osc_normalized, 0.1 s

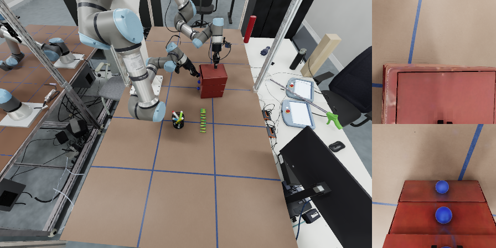R 452 -56 185, 63 10 -77, -15 99 0, 28. L 596 -12 232, 6 -42 -90, 14 -89 43, 8. Camera 431 -1133 1009, -4 58 -82, 100 6 0

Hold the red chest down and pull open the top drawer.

[-0.034, -0.006, 0.000, 0.000, 0.000, 0.000, 0.99, 0.000, 0.000, 0.000, 0.000, 0.000, 0.000, 0.83]
